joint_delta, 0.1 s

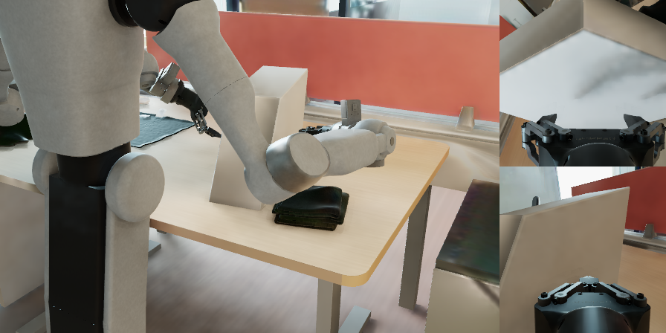R joints -67 50 30 81 30 -3 -64, 498 -247 147, 53 82 -21, 82 -56 -10, 0. L joints 54 -56 6 -112 21 23 41, 475 -41 143, 50 -67 -55, -79 -10 -60, 102. Camera -725 -808 594, 80 47 -38, 50 -86 -1

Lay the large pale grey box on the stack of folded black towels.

R496507496514495496511500 L495488506504509511501500
